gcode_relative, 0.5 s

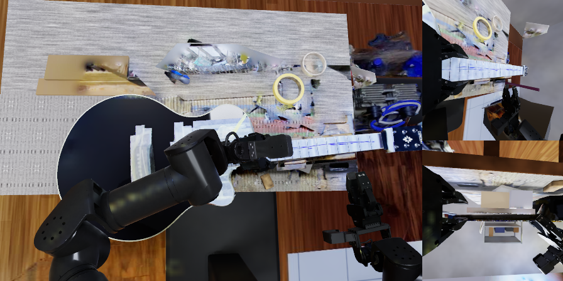R 294 -294 79, 99 17 0, 0 0 100, 35. L 360 -40 101, 7 -72 -69, -99 -10 0, 53. Camera 292 194 869, 13 -9 -99, 0 -100 9

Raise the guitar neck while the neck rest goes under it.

T1 G91 G1 X0.0 Y0.0 Z0.0 A0.0 B0.0 C0.0 S36.3
T2 G91 G1 X0.6 Y-0.7 Z1.1 A0.1 B0.0 C-0.2 S80.4
